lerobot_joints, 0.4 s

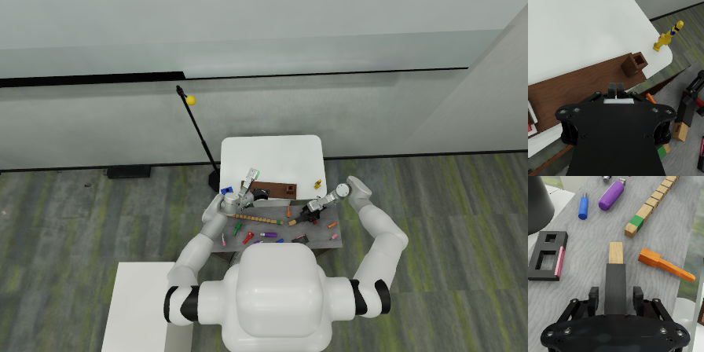R joints 46 35 -79 -46 17 -33 65, 345 -179 68, -26 66 -71, 92 38 1, 37. L joints -17 20 38 -77 -36 34 -13, 463 3 125, 42 -62 -67, -56 -75 35, 2. Camera 37 14 1368, 38 0 -93, -4 -100 -2
{"right_j1.pos": 45.9, "right_j2.pos": 35.4, "right_j3.pos": -79.3, "right_j4.pos": -46.2, "right_j5.pos": 17.2, "right_j6.pos": -33.2, "right_j7.pos": 65.4, "right_grip.pos": 53, "left_j1.pos": -16.8, "left_j2.pos": 19.7, "left_j3.pos": 37.8, "left_j4.pos": -77.4, "left_j5.pos": -36.0, "left_j6.pos": 34.2, "left_j7.pos": -12.6, "left_grip.pos": 3}

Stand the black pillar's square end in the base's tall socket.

{"right_j1.pos": 46.0, "right_j2.pos": 33.9, "right_j3.pos": -82.2, "right_j4.pos": -44.8, "right_j5.pos": 18.0, "right_j6.pos": -33.6, "right_j7.pos": 63.2, "right_grip.pos": 53, "left_j1.pos": -16.8, "left_j2.pos": 19.7, "left_j3.pos": 37.8, "left_j4.pos": -77.4, "left_j5.pos": -36.0, "left_j6.pos": 34.2, "left_j7.pos": -12.6, "left_grip.pos": 2}
